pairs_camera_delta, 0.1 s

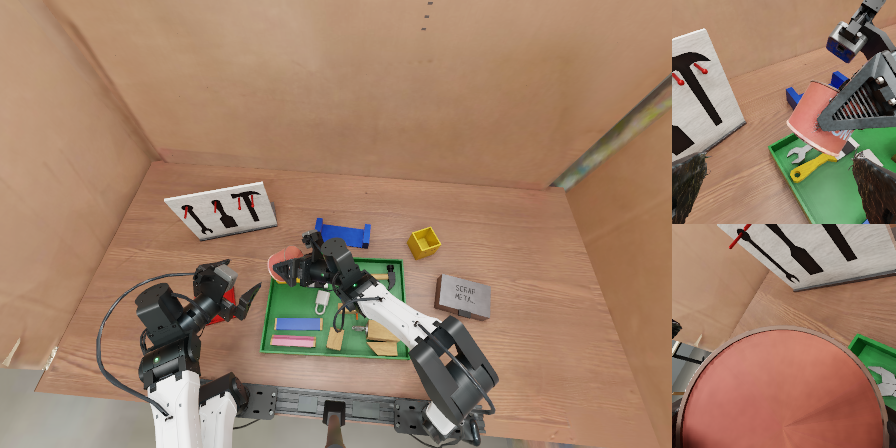R -129 108 760, -88 -8 47, 47 -10 88, 78. L -226 123 678, 47 -51 72, 83 54 -16, 97. Camera 881, 1 -48 -87

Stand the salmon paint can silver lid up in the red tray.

R: position x=+26 y=-1 z=-30 rotation rx=-8.7 ry=-12.6 rz=+2.9 grip=-41 | L: position x=+38 y=+13 z=-5 rotation rx=+3.9 ry=+7.4 rz=+11.2
